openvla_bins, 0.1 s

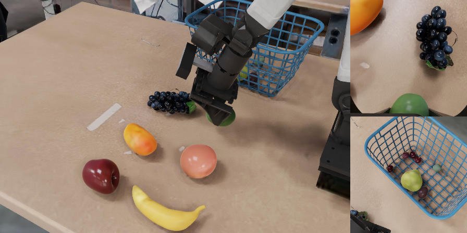R 108 -8 888, -33 60 73, 20 -71 68, 58. Camera 605, -1 -78 -63

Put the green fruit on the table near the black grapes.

128 129 129 128 128 128 62
